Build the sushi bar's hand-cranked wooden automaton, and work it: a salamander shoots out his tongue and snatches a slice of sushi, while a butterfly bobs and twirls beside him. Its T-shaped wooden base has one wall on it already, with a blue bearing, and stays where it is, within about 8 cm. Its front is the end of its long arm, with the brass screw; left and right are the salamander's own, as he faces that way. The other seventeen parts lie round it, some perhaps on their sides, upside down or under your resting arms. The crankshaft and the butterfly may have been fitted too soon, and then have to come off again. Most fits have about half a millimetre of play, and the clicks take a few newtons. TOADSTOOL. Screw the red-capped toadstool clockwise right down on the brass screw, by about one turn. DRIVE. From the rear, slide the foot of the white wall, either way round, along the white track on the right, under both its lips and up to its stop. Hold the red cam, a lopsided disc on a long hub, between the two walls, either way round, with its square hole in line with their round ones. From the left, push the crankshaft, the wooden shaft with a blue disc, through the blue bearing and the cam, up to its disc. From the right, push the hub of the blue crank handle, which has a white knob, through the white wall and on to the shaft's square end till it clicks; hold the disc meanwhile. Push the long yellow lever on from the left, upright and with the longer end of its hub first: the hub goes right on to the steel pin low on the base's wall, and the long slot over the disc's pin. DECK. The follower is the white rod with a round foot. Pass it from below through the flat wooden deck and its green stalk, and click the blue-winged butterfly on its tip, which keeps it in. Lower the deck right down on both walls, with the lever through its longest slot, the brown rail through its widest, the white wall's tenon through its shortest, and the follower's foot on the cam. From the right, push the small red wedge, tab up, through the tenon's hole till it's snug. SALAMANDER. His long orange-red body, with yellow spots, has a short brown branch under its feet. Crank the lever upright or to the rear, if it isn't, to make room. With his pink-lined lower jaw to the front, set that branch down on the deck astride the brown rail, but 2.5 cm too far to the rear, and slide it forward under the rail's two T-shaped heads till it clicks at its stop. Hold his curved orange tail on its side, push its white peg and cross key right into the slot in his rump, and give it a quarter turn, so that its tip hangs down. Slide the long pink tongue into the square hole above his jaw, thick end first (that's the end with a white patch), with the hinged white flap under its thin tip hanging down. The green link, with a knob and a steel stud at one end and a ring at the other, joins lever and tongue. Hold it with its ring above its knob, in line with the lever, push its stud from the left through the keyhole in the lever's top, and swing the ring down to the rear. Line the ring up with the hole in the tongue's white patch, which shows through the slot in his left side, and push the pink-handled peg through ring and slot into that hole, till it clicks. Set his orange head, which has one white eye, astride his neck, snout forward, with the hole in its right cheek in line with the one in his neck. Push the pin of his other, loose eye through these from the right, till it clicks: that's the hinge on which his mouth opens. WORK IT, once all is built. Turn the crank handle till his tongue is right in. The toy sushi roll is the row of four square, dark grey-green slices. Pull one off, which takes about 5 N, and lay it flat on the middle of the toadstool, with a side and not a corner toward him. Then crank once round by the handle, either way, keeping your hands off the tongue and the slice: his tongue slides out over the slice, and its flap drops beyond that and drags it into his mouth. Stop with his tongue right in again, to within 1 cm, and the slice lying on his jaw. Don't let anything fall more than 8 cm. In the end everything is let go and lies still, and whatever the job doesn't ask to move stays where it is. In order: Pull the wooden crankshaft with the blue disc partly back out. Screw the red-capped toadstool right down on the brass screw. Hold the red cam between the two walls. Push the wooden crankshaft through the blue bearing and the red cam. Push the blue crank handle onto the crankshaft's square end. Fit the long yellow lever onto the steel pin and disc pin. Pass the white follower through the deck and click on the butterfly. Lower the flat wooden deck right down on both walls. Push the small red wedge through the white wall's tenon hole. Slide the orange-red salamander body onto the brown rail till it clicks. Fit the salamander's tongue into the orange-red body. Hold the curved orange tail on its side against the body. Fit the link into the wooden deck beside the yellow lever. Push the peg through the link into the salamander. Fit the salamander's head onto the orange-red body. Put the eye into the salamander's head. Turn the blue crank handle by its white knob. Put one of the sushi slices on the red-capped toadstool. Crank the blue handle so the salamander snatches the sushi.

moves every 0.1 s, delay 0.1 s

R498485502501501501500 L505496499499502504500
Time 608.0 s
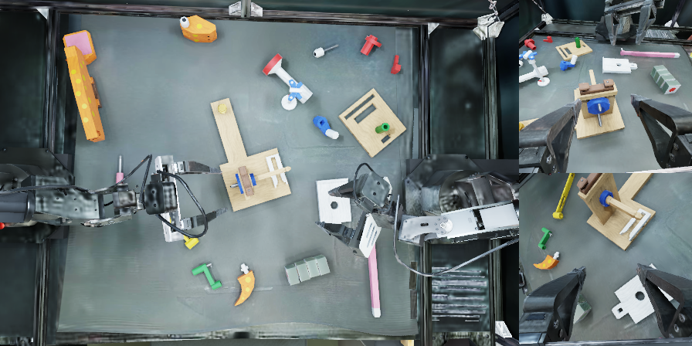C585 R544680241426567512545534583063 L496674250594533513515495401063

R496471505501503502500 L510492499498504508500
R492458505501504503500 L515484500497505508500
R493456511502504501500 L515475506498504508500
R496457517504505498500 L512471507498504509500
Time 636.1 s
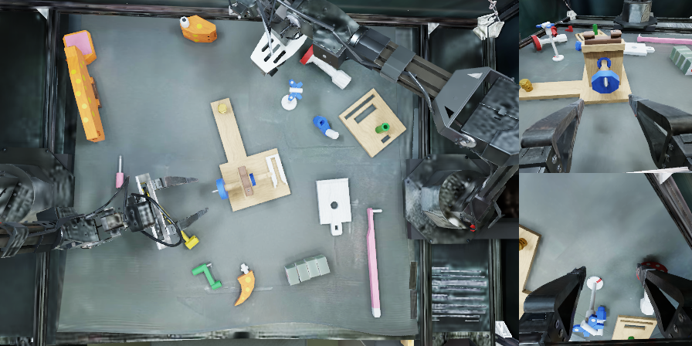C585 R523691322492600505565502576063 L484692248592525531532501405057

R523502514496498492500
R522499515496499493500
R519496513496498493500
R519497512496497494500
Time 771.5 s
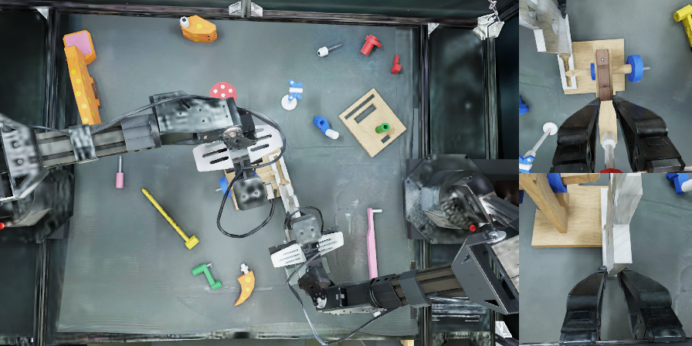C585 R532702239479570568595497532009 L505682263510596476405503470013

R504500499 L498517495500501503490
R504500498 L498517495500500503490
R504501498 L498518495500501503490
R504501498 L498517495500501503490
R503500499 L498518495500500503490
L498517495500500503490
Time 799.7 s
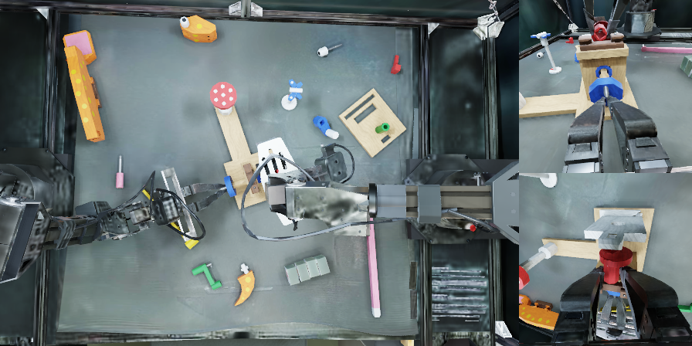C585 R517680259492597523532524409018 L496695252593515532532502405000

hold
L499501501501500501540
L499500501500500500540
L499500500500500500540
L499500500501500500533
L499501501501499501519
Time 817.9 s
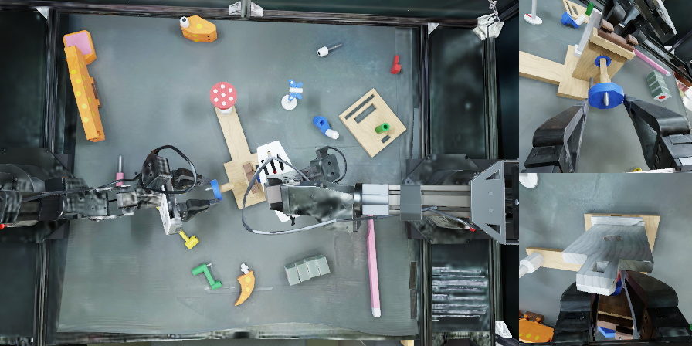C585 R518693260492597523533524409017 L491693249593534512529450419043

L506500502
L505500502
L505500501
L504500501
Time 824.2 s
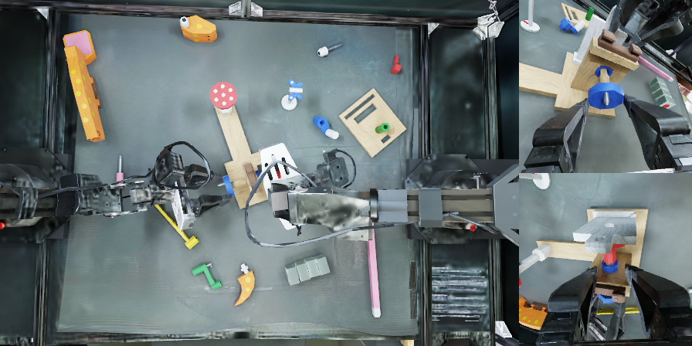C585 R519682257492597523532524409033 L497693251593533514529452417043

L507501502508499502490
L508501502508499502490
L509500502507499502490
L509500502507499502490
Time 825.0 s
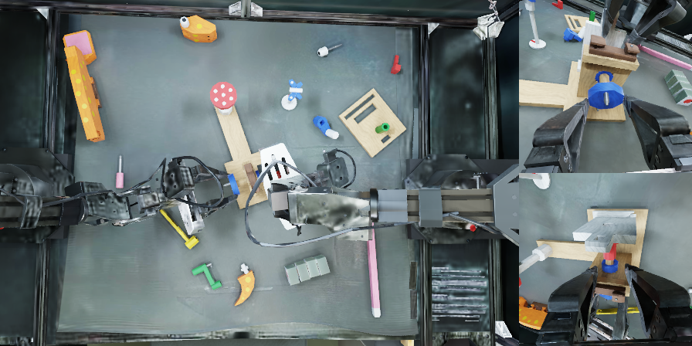C585 R519682257492597523532524409033 L500693253591536522532473409043

L509500503507499502490
L507500502504499501490
L505500501
L504500501
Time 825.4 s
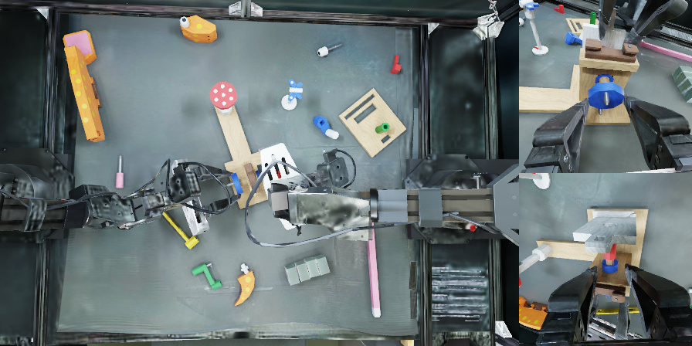C585 R519682257492597523532524409033 L502693253590536524533480408043

L504501501
L504501501
L503500501
hold
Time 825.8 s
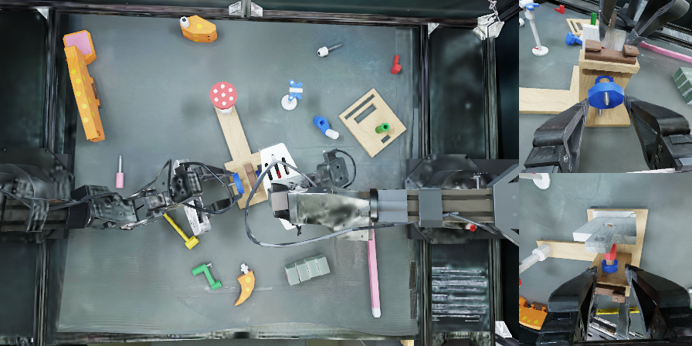C585 R519682257492597523532524409033 L502693253590536525533480408043

hold
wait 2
L502500501504501501490
L503500501509501503490
L504500502510500503490
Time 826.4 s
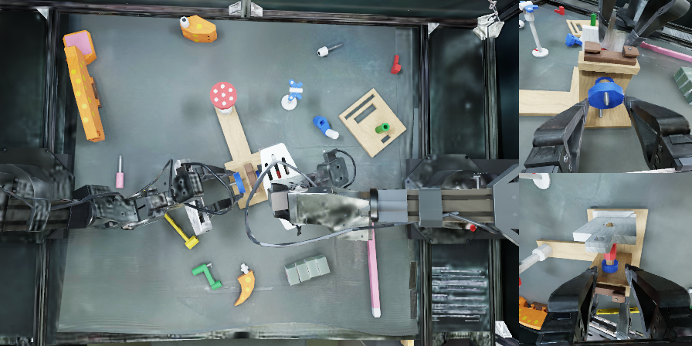C585 R519682257492597523532524409033 L503693254590536526533485407043

L505500502509500503490
L506500501508500503490
L506500502508499502490
L505499501507499502490
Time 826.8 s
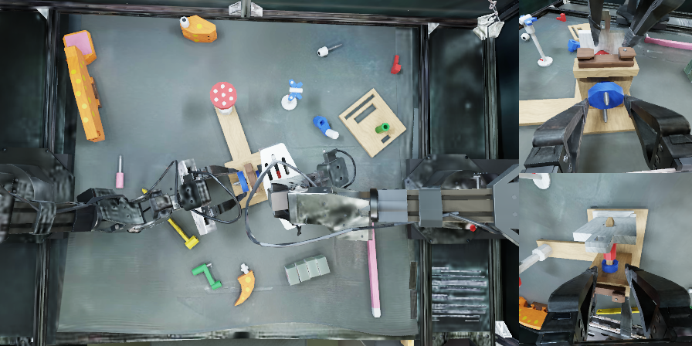C585 R519682257492597523532524409033 L505693255589536529532497405043

L505499501507499502490
L505499501507499503490
L505500502508500503490
L504500501505500502490
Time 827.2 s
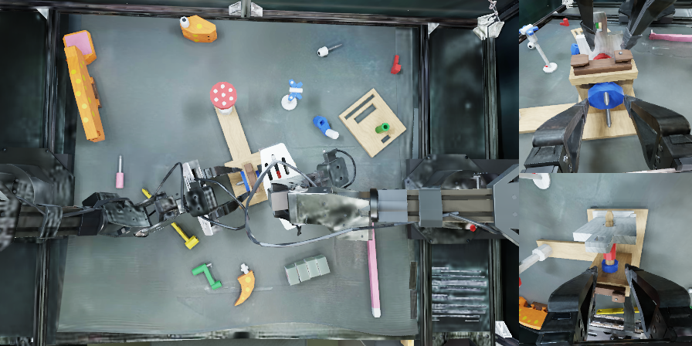C585 R519682257492597523532524409033 L507693255587536533533508406043

L502500501
hold
hold
hold
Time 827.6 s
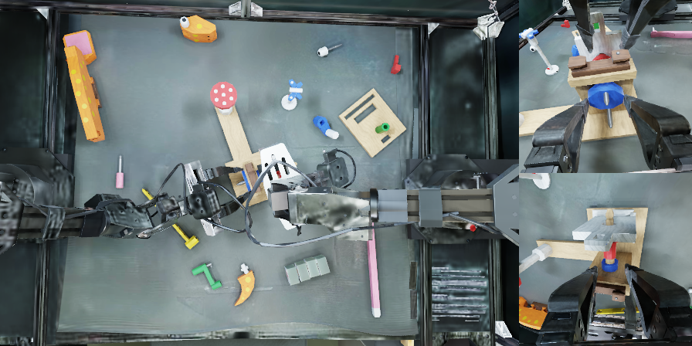C585 R519682257492597523532524409033 L507693255587536534533510406043

R503482499500495499512
R505463498501490498512
R507463502501484498506
R509473506501481497500
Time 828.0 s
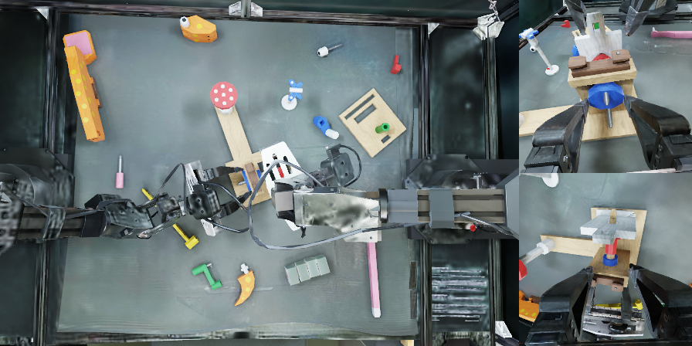C585 R520674257492597523543524413044 L507693255587536534533510406043

R510486510501480496500
R511493515501480496500
R512499517502480495500
R514504517502481495500
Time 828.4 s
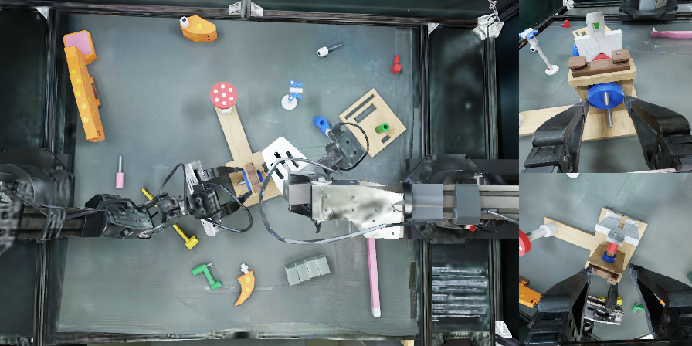C585 R523669260490597522567523429044 L507693255587536534533510406043

R514506517502481495500
R515506517502480495500
R515508517502480495500
R514509516502480495500
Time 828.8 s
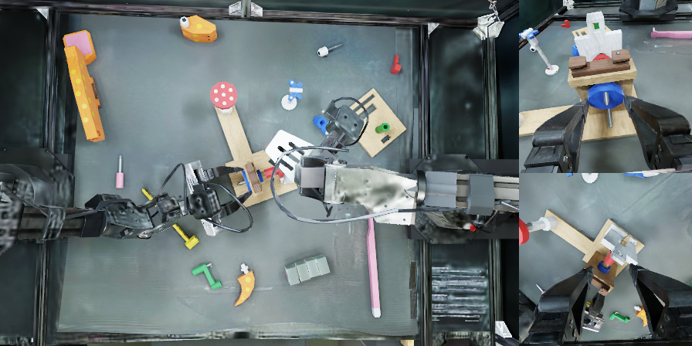C585 R528670265489597522584521451044 L507693255587536534533510406043

R515511516502481495500
R515511516502481495500
R515512516502480496500
R516512516502480496500
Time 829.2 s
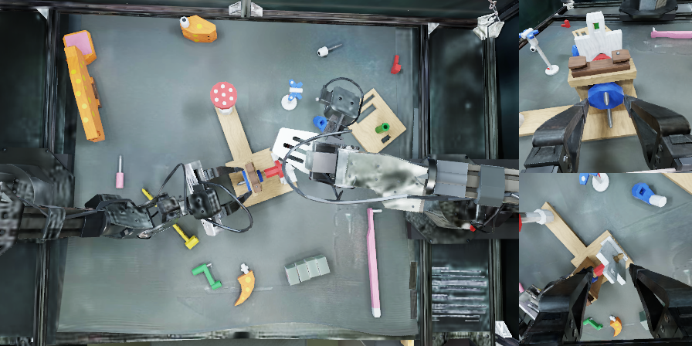C585 R532672270488597521595517476044 L507693255587536534533510406043

R516513515502481495500
R516513515502481495500
R517514515502480495500
R517514515503480496500
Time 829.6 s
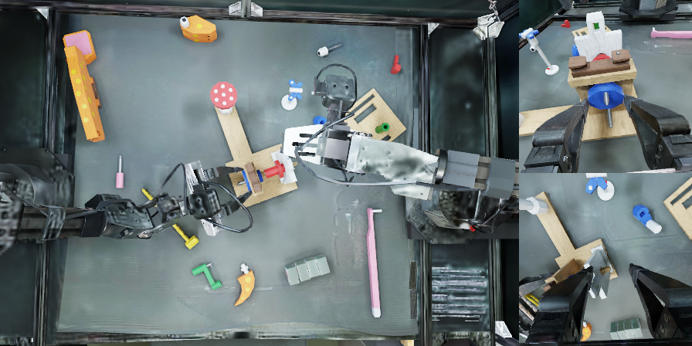C585 R537675274487597520599513503044 L507693255587536534533510406043

R517514514503481496500
R517514513503481496500
R516514513503480496500
R517515513503480495500
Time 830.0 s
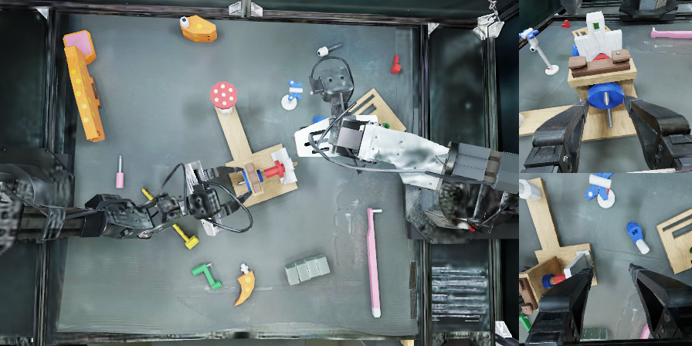C585 R542679279485597521595508530044 L507693255587536534533510406043

R518516513503481495500
R518516512503481495500
R518517512503481496500
R516518510503482496500
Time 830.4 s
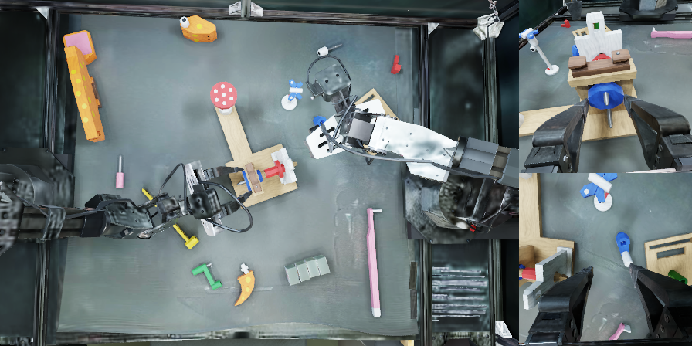C585 R547683283484596521584502555044 L507693255587536534533510406043

R512514508502489497500
R508515505501494498500
R505514505500496499500
R504515505500497498500
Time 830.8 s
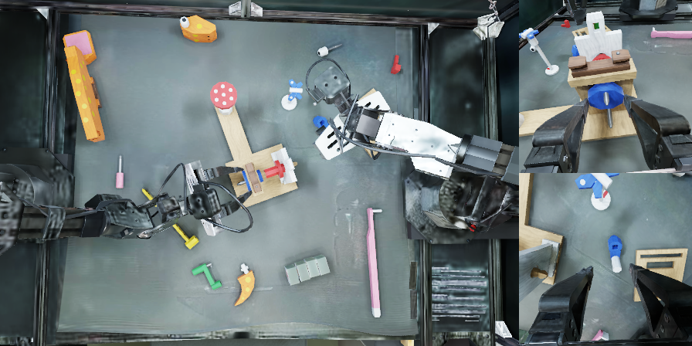C585 R550686285482596522576499565044 L507693255587536534533510406043

R505516504
R505518503499498497500
R505517504499498497500
R505518504499498497500
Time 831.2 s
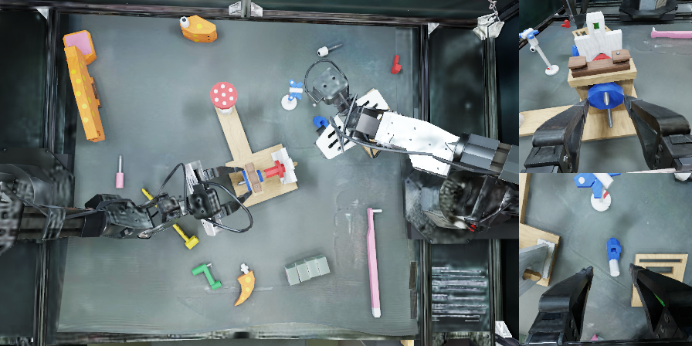C585 R550688286482596522574498567044 L507693255587536534533510406043

R505515503
R504512502
R504510501
R505510500
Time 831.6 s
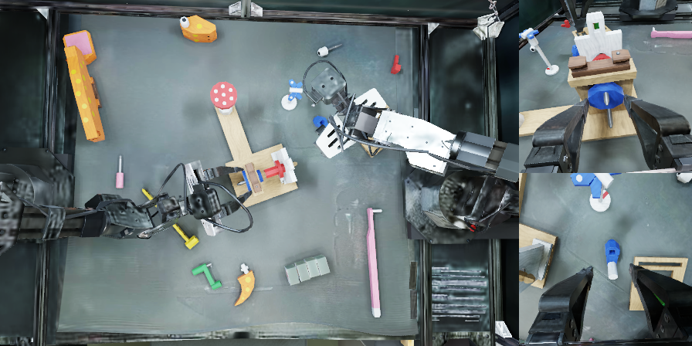C585 R550690286482596522573498568044 L507693255587536534533510406043

R504509501
R504509501
R503506501
R502504500
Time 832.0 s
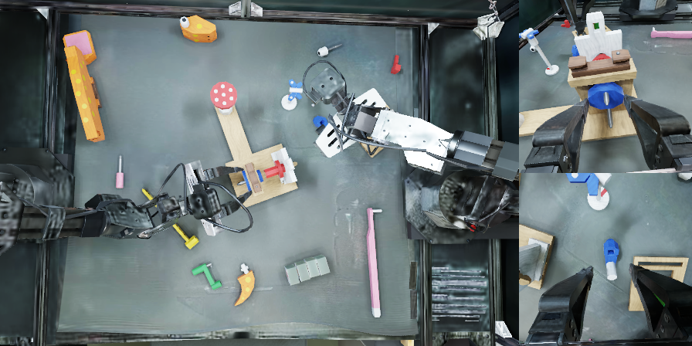C585 R551692287484596521573497568044 L507693255587536534533510406043

R501503500
hold
hold
hold
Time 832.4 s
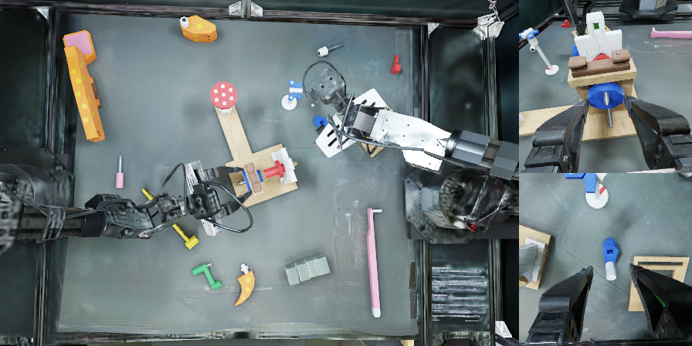C585 R551692287484596521573497568044 L507693255587536534533510406043

hold
R499511503499500501500
R498522506498500502500
R497529507
R495530506
R496525504
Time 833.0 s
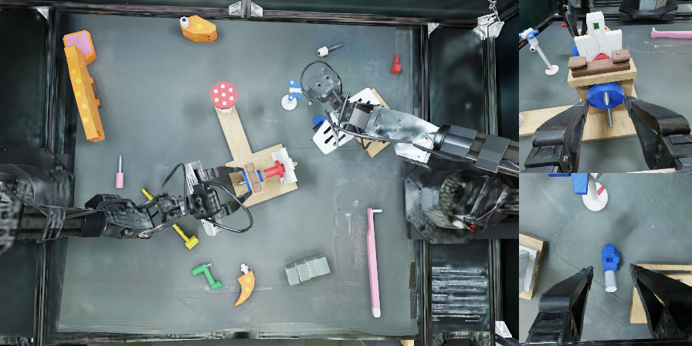C585 R550701289483597519573500568044 L507693255587536534533510406043

R497520503
R498511502499500500460
R500504501499501500460
R500500501500501501471
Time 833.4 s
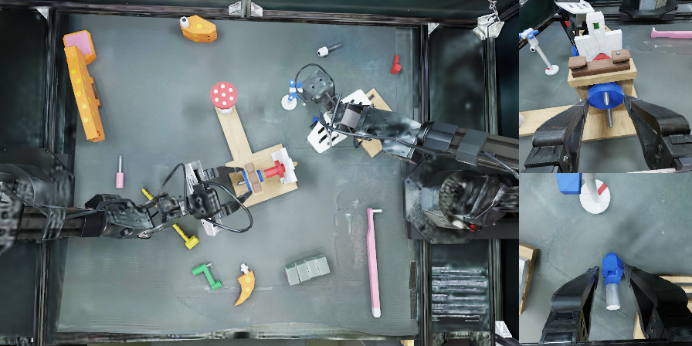C585 R549706289483597518573500568023 L507693255587536534533510406043

R500500500500500500477
R500500500500500500477
R500500500500500500477
R501489500
R500477500
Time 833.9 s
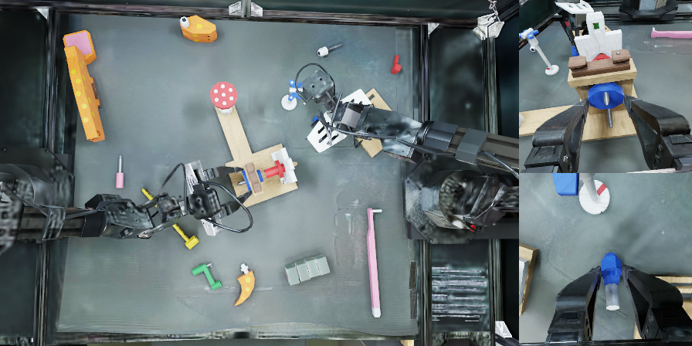C585 R550706289483597518573500568023 L507693255587536534533510406043

R498466501
R496461502
R495472502
R495483503
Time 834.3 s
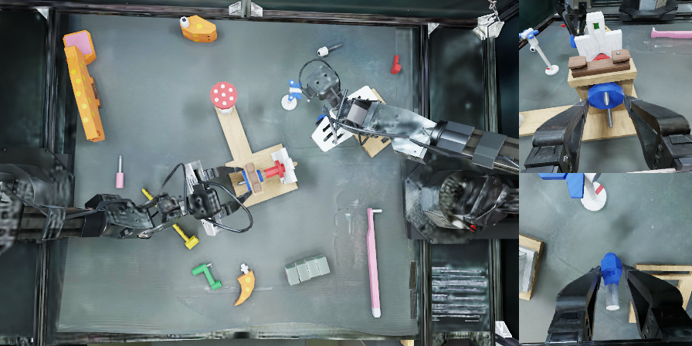C585 R551697289484597518574499568023 L507693255587536534533510406043

R495490503
R495492503
R494492503
R494492503
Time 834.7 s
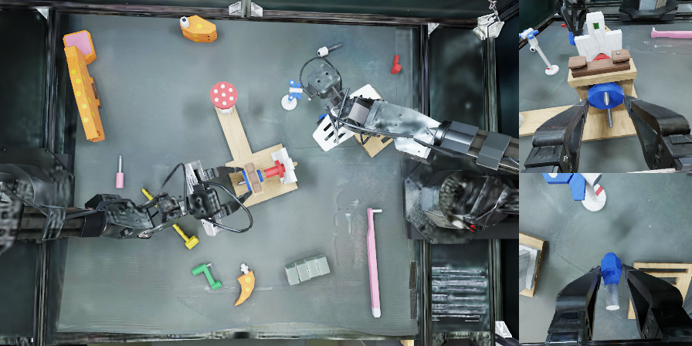C585 R550696289484597518574500568023 L507693255587536534533510406043

R496494502
R498496501
hold
hold
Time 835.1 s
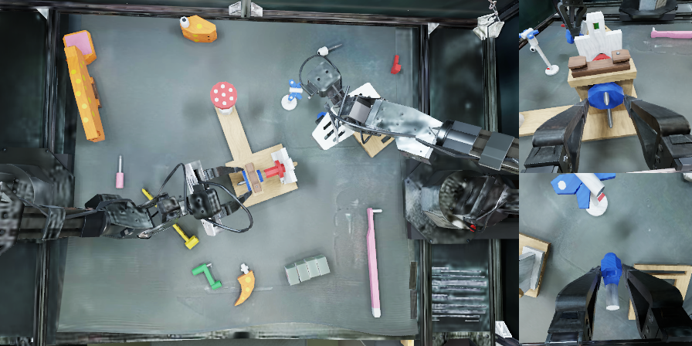C585 R549695290483597518573500568023 L507693255587536534533510406043

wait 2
R497491511506498505490
R494482522512496510490
R493477528516494512490
R496478527517493511490
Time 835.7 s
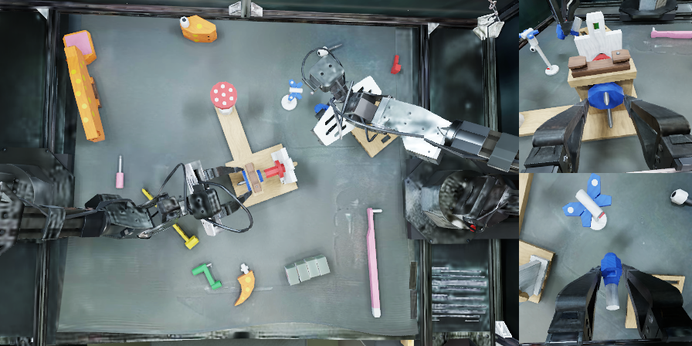C585 R546689296472592528571500571023 L507693255587536534533510406043

R497477525517492510490
R497476523517492510490
R497475521517492510490
R497476518517491510490
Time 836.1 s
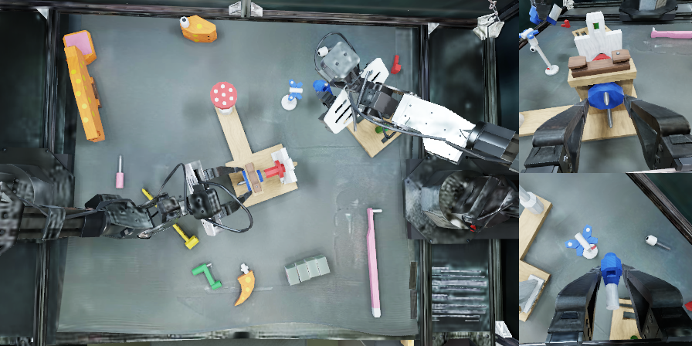C585 R544679305456578543564494576023 L507693255587536534533510406043

R497475515518490509490
R497476513517490508490
R497478509517489507490
R498479507517489507490
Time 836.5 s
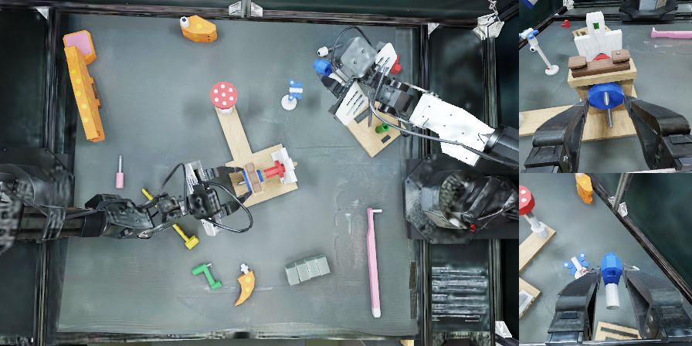C585 R542668311441561553556484581023 L507693255587536534533510406043

R497481502517487507490
R496483500516486506490
R495488495515485505490
R495492492514485504490
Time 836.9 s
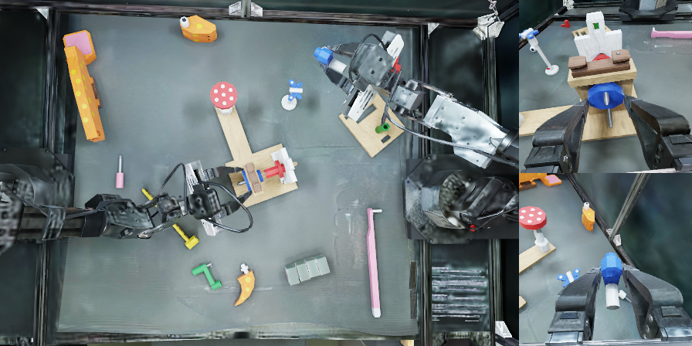C585 R540659312427544553544470585023 L507693255587536534533510406043

R494499487513483503490
R494505484512482502490
R494516480508481500490
R494526476505479499490
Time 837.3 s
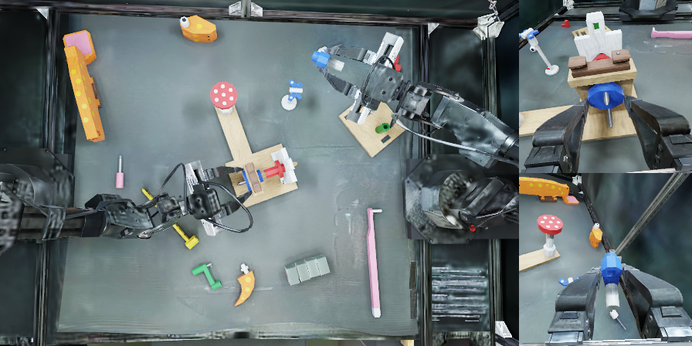C585 R538657307415531543527456586023 L507693255587536534533510406043

R496536474501480498490
R498543473497481497490
R498538477496485497490
R501539476493487497490
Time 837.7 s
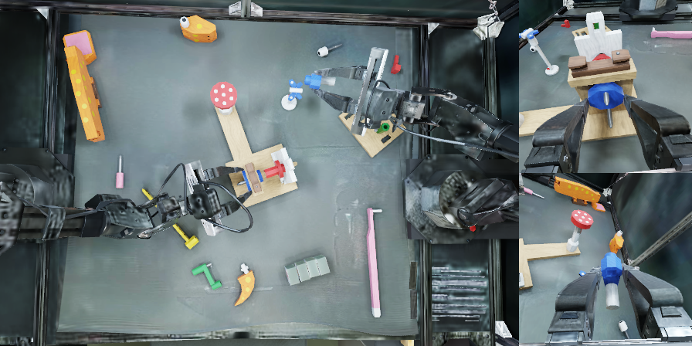C585 R536666299408532523506453588023 L507693255587536534533510406043

R503542474491487496490
R504542474490487496490
R506540471488487497490
R507540468486487498490
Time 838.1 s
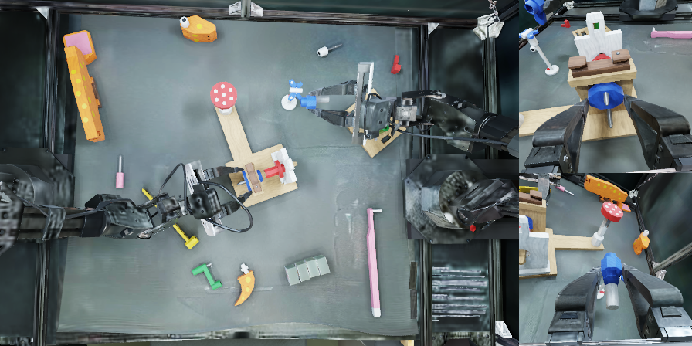C585 R537677292407535506491460591023 L507693255587536534533510406043

R508534471487489499490
R509531467486489500490
R510529464484489500490
R510524467486491500490
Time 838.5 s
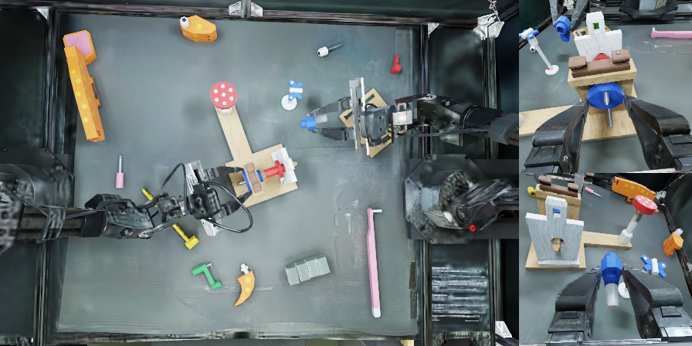C585 R539686282407534488477472593023 L507693255587536534533510406043

R510519470486492501490
R509516471486493501490
R509514473487494501490
R508512475489494501490
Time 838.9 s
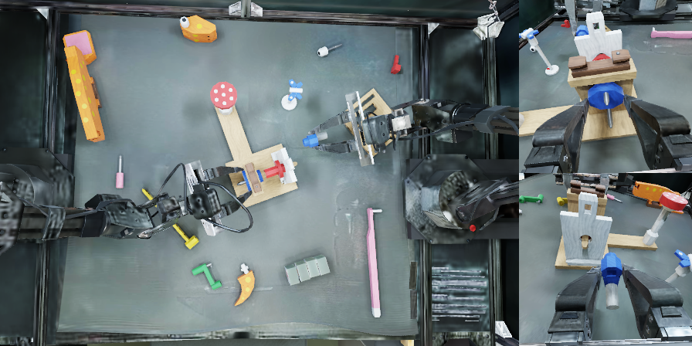C585 R540690275408530475469482594023 L507693255587536534533510406043

R507510481491496500490
R503507484492498499490
R500506486494499499490
R498506485494499499490
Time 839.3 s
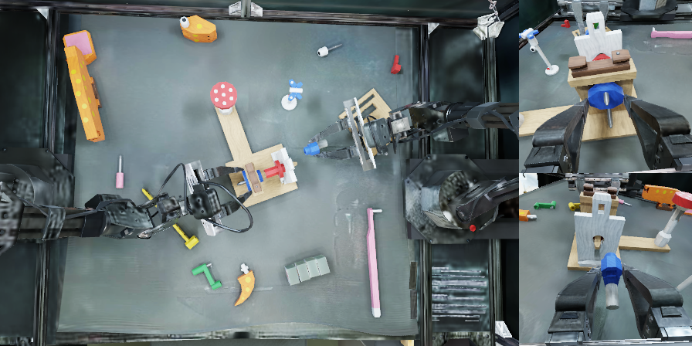C585 R541691272408527472467486593023 L507693255587536534533510406043

R497506483494498499490
R498506483494498499490
R497506484494498499490
R499505486495499499490
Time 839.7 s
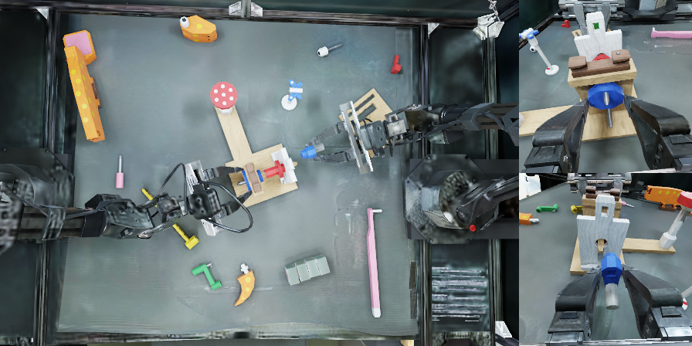C585 R539691270408526470466488593023 L507693255587536534533510406043

R501505488495499498490
R502505491496499498490
R503505491496499498490
R503505491496499498490
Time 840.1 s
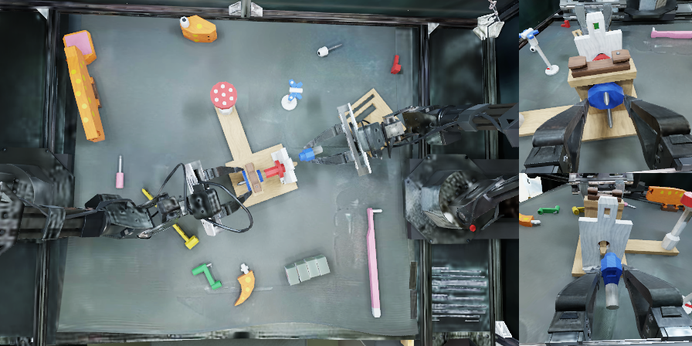C585 R538691269408526469466489593023 L507693255587536534533510406043

R503505491496499498490
R503504491497499499490
R502503494
R502502497
hold
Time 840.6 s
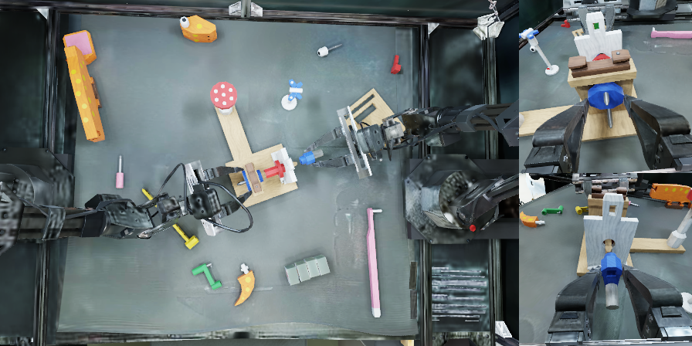C585 R539692267409526468465492593023 L507693255587536534533510406043

hold
hold
hold
R498499501500499498490
